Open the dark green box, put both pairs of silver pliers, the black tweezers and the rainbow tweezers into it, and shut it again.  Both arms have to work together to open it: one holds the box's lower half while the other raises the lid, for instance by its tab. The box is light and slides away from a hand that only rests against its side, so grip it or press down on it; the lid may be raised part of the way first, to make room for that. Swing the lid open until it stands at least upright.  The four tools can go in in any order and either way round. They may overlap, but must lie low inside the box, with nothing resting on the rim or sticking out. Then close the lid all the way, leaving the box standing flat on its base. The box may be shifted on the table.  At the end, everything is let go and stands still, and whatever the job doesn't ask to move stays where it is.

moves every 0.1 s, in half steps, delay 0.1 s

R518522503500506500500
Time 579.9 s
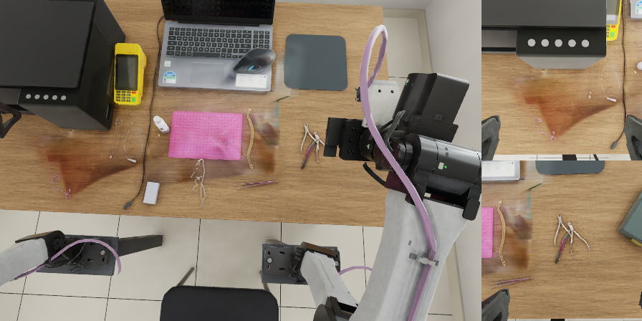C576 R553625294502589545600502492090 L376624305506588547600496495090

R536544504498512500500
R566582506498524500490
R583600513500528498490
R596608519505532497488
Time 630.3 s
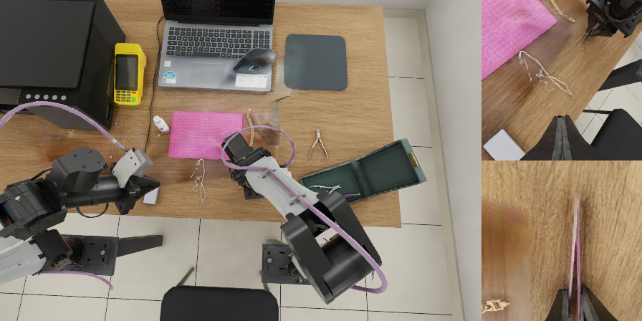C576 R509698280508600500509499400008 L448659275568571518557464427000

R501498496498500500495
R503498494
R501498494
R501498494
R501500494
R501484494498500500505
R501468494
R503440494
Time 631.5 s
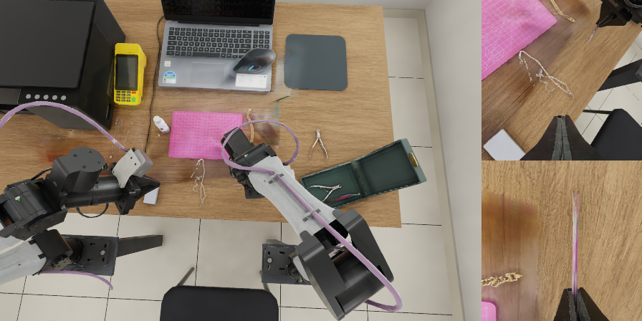C576 R510688280508600501509500400003 L448659275568571518557464427000

R614452507496486497500
R638474511496478497500
R642488510498472500500
R644494510498466500500
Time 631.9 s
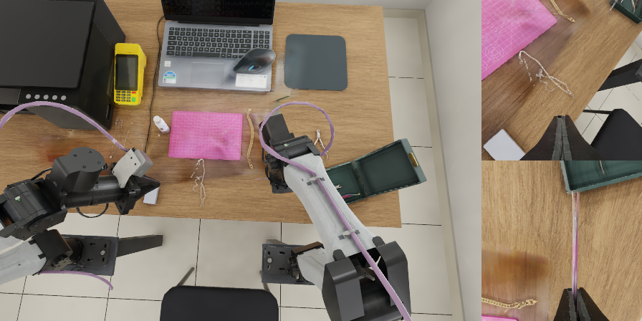C576 R528681282508600499507499400003 L448659275568571518557464427000

R642496514500462500500
R630494520504460499500
R619496527506460499500
R592496530506464499500
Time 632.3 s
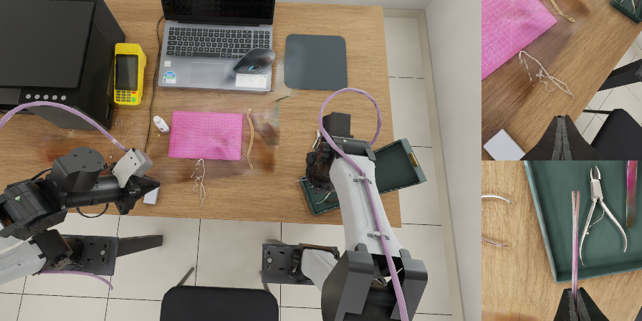C576 R552682281507600496513496401003 L448659275568571518557464427000

R571492535508470499500
R543486537512476498500
R523484534512482498500
R512486530510486498500
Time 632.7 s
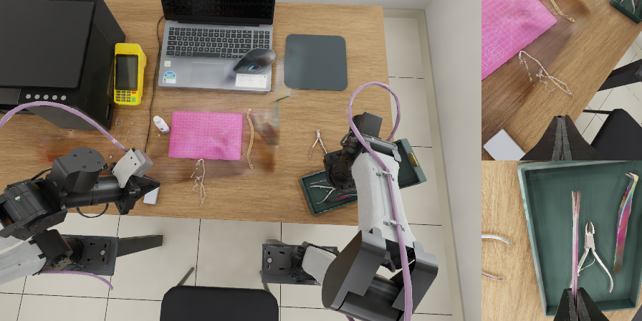C576 R562683282507600496523494403003 L448659275568571518557464427000

R510486528510492500500
R510486528510494500500
R510486528510496500500
R509488524510498500500
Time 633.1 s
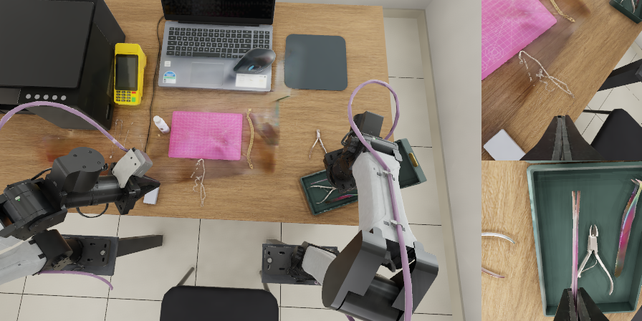C576 R562682283507600497527496404003 L448659275568571518557464427000

R504494515506498499500
R501498506
hold
hold
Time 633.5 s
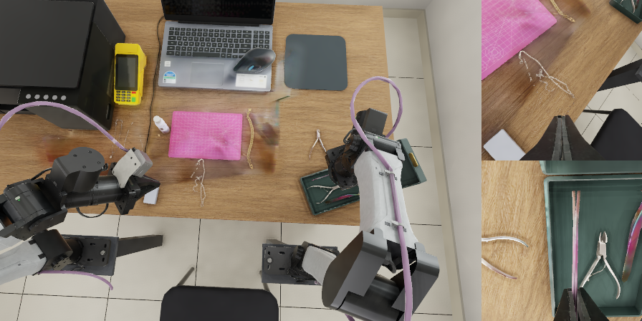C576 R563681285508600501528498404003 L448659275568571518557464427000

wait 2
R500510500
R500524498
R499546494
R496568487
R496574485
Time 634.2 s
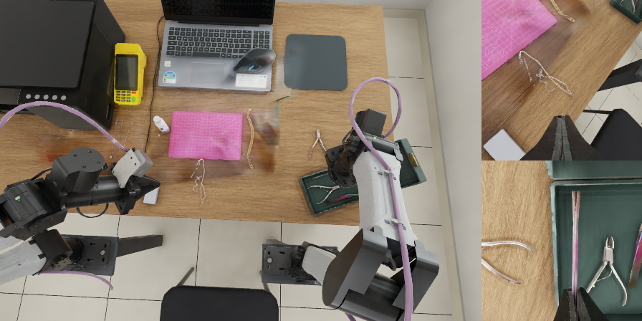C576 R563684286508600502528500404003 L448659275568571518557464427000

R498566490
R501550496
R500538498
R501530496
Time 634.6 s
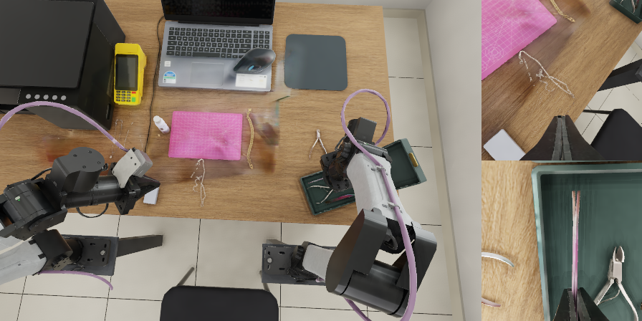C576 R563693285508600501528499404003 L448659275568571518557464427000

R499526492
R496520487498500502516
R497516483496500501516
R495514483496500501511
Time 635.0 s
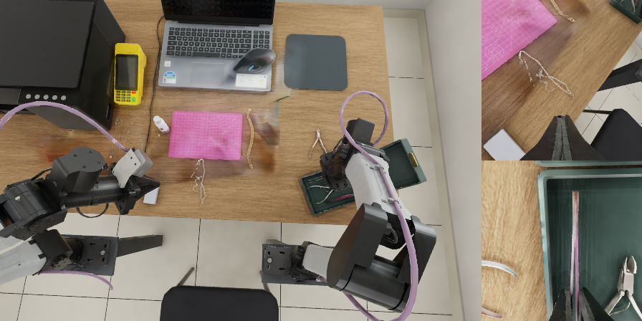C576 R563695286508600503528500404011 L448659275568571518557464427000

R495514481
R495514481494500501500
R497510483
R501496496
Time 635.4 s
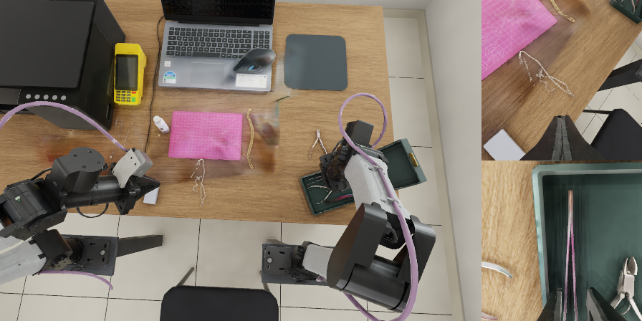C576 R563696285508600502528500404017 L448659275568571518557464427000

R503484505
R505448507
R504412511
R501402531505476497500
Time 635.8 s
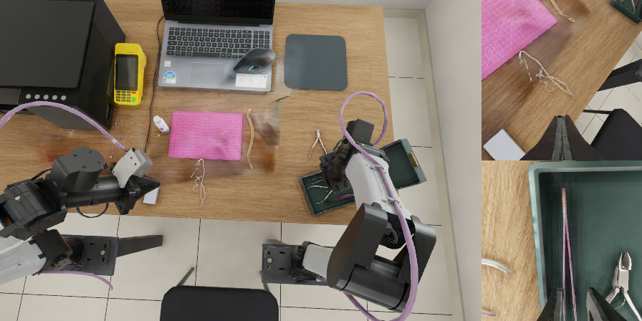C576 R563694285507600501528498404017 L448659275568571518557464427000

R493404543509454493500
R486442554510430489500
R480472564510416487500
R481490572514410486506
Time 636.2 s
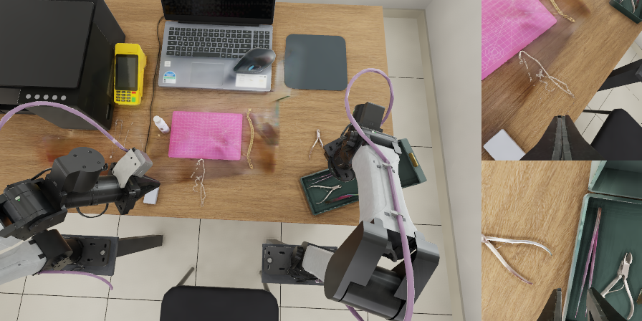C576 R563682292510599507547502412017 L448659275568571518557464427000

R487498587518408487506
R487500599523404485506
R486498607524402486500
R486492607526406486500
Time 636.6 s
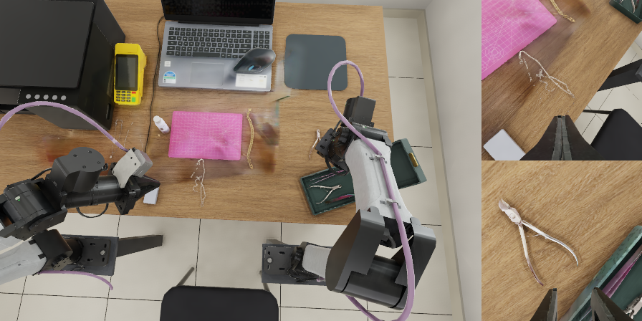C576 R561685300509598515580501440023 L448659275568571518557464427000

R484490605526412486500
R486488589524428490500
R487486573522442491500
R489484555517462495500
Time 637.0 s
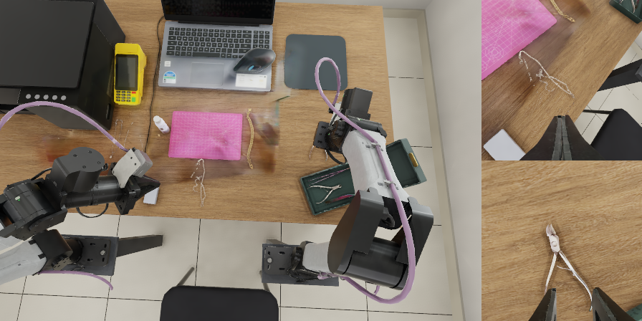C576 R560687311506597525597500475024 L448659275568571518557464427000

R492482541514476498500
R493482533512486500500
R493482529510492500500
R494484527510494500500
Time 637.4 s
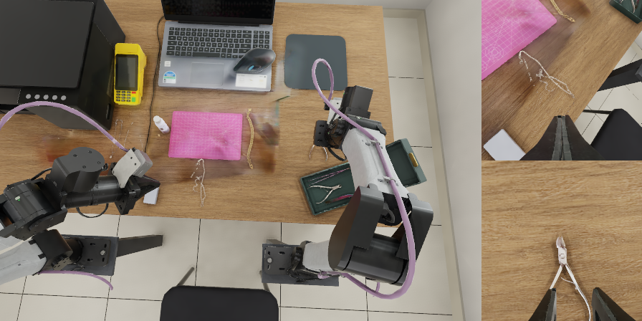C576 R560687313505596528599499487024 L448659275568571518557464427000

R494484527508496499500
R494486523508496501500
R496490516
R497498506
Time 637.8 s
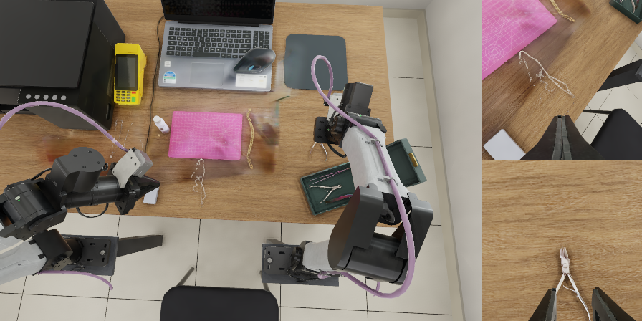C576 R559685316504595531599499489024 L448659275568571518557464427000

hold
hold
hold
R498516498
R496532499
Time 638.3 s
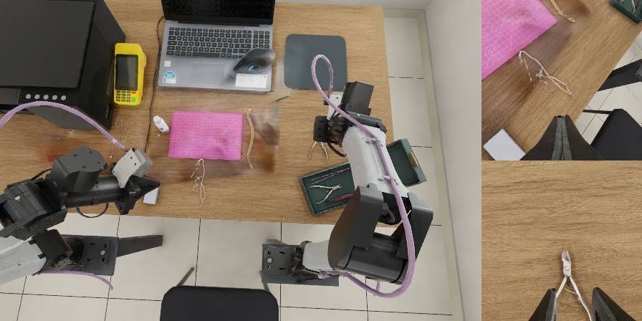C576 R559685317504595532599500489024 L448659275568571518557464427000

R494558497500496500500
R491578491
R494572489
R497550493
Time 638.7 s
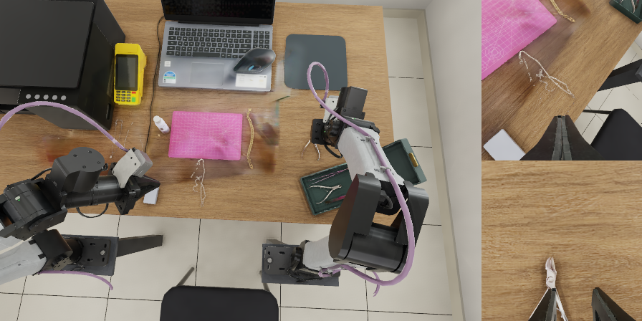C576 R558692317503595531600500490024 L448659275568571518557464427000

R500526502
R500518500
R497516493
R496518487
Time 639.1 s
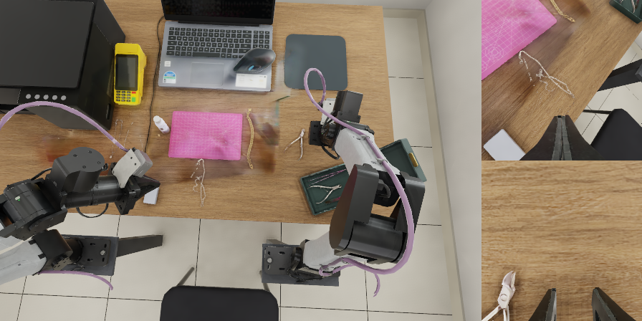C576 R558696318503594534600500491024 L448659275568571518557464427000

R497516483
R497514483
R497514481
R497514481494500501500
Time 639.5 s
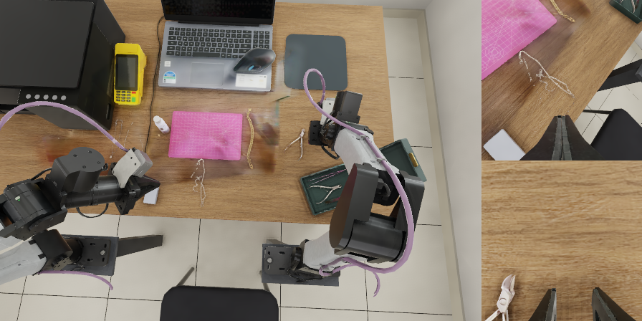C576 R558696319504594534600500491024 L448659275568571518557464427000

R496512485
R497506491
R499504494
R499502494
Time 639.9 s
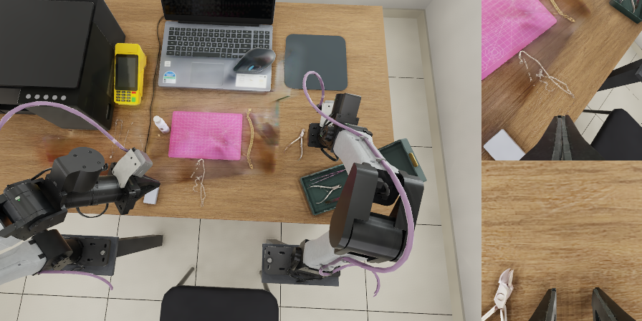C576 R558698317503594533600500491024 L448659275568571518557464427000

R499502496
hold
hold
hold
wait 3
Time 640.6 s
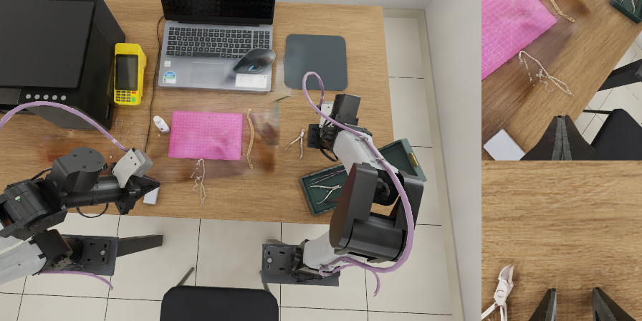C576 R558698317503595532600500491024 L448659275568571518557464427000

hold
R502484502
R502468502
R485440504502516498500
R472414512504530499500
R455414519509550497500
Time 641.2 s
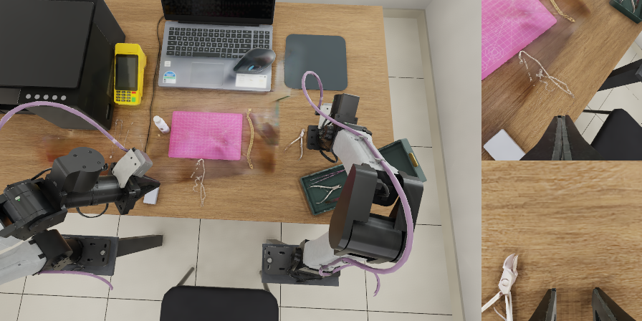C576 R556697315502596528599500490024 L448659275568571518557464427000

R450430521509568497500
R462458510505568497500
R477472503502564498500
R501476504505548497500
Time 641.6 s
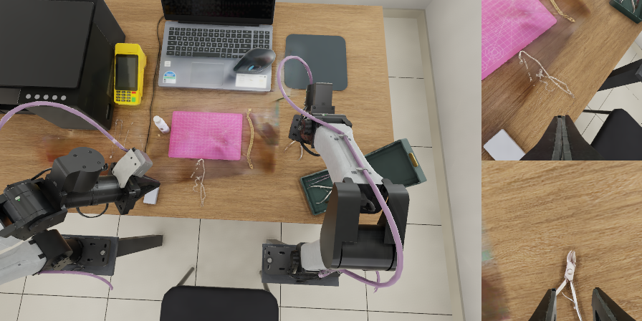C576 R545689317509596528595500469024 L448659275568571518557464427000

R515478508507534497500
R517482511507522497500
R514482512507514497500
R512482514507510495500
